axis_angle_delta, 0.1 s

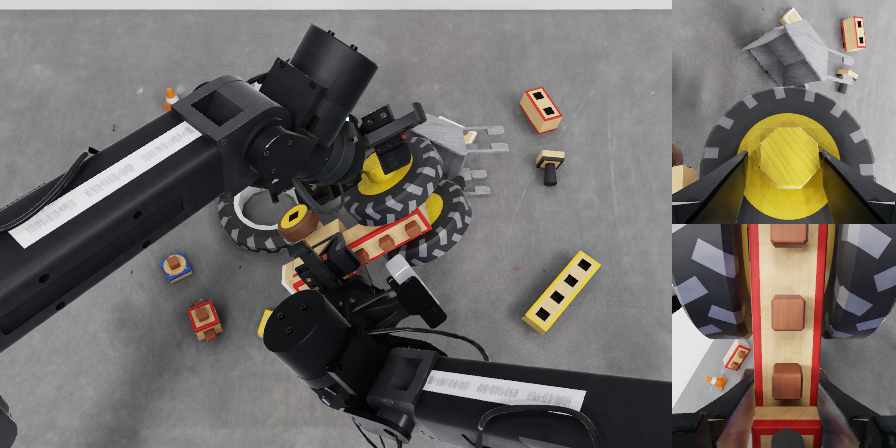R 312 -11 130, 93 0 -36, -30 -57 -77, 31. L 372 -40 207, 43 -46 -77, 12 -82 56, 44. Camera -3 2 716, 51 0 -86, 1 -100 1

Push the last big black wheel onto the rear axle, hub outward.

right gripper: 0.0
left position: 0.0 0.0 0.1; rotation: -0.33 -0.67 0.66 0.6; gripper: 4.5
